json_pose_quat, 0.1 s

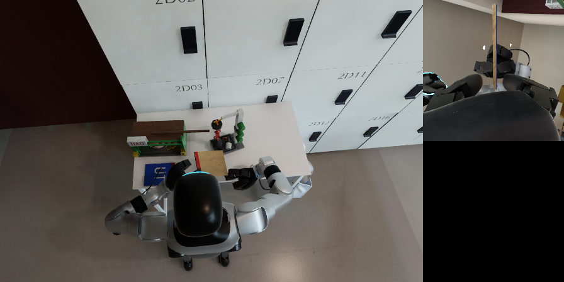R 220 -99 120, 2 82 57, 10 56 -82, 26, tips -15 68 127, -16 102 124, -50 44 58. L 207 4 184, 39 -79 -47, -10 -54 83, 4, tips 6 79 119, 8 89 125, 46 41 54. Camera -126 -34 1085, 46 -1 -89, -7 -100 -2
{"right": {"position": [0.220, -0.099, 0.120], "rotation": [0.884, -0.464, -0.012, -0.050], "gripper": 0.026, "thumb": [-0.015, 0.068, 0.127], "index": [-0.016, 0.102, 0.124], "middle": [-0.050, 0.044, 0.058]}, "left": {"position": [0.207, 0.004, 0.184], "rotation": [0.475, 0.856, 0.054, 0.198], "gripper": 0.004, "thumb": [0.006, 0.079, 0.119], "index": [0.008, 0.089, 0.125], "middle": [0.046, 0.041, 0.054]}}

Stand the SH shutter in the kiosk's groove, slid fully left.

{"right": {"position": [0.208, -0.127, 0.096], "rotation": [0.880, -0.472, -0.016, -0.052], "gripper": 0.033, "thumb": [-0.015, 0.069, 0.127]}, "left": {"position": [0.209, 0.005, 0.185], "rotation": [0.474, 0.856, 0.058, 0.198], "gripper": 0.000}}
